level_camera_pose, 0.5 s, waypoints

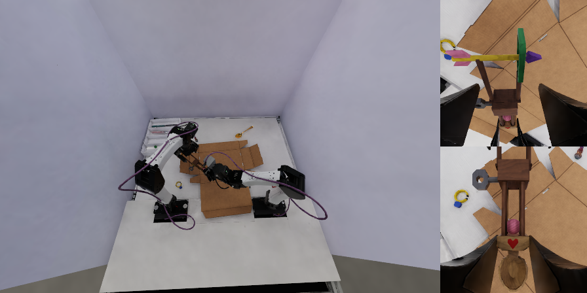R -75 817 346, -73 43 53, 59 0 81, 40. L -186 788 435, -19 97 16, 60 -1 80, 82. Camera 957, 1 84 54, 100 -1 0
R481704336427543553559500581040 L454697359481597516560499580082

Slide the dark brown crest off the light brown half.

R482704338428542555561500579000 L453697359480596518561498579083
